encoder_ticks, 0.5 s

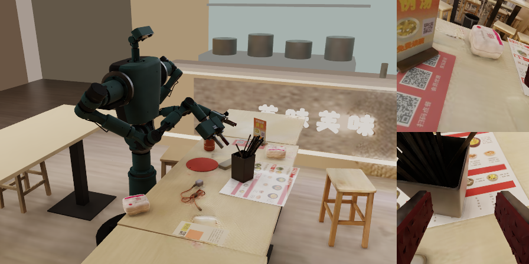R joints 138 -123 20 62 -15 -104 -98, 477 -23 179, 73 -21 -65, -28 -96 0, 41. L joints -53 -99 107 -142 23 36 -24, 408 415 133, 94 1 -34, 11 -95 29, 86. Camera 951 -1672 868, -32 88 -34, 94 35 0
3623,653,2278,2753,1881,860,937,41,1444,927,3266,435,2314,2463,1775,86

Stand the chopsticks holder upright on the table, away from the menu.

3664,689,2305,2632,1919,1011,935,33,1444,927,3266,435,2314,2463,1775,86
